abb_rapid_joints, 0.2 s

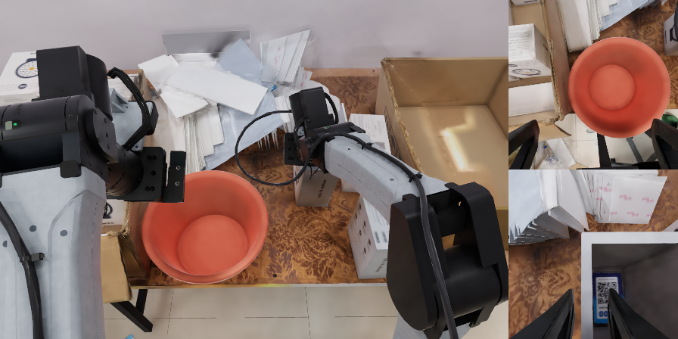R joints 16 109 82 -26 11 13, 486 -67 135, 62 -2 -78, -2 -100 1, 32. L joints 12 77 97 -84 6 12, 274 209 314, 46 -2 -89, -3 -100 1, 98. Camera -9 51 720, 60 -1 -80, -1 -100 0
T_ROB_R: MoveAbsJ [15.7,108.7,82.0,-26.0,10.8,13.1], vmax, fine, tool0;
T_ROB_R: g_MoveTo 31.7;
T_ROB_L: MoveAbsJ [11.7,76.8,97.1,-83.7,6.3,11.7], vmax, fine, tool0;
T_ROB_L: g_MoveTo 98.2;

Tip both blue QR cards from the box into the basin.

T_ROB_R: MoveAbsJ [15.9,109.4,81.8,-24.4,10.7,13.4], vmax, fine, tool0;
T_ROB_R: g_MoveTo 27.4;
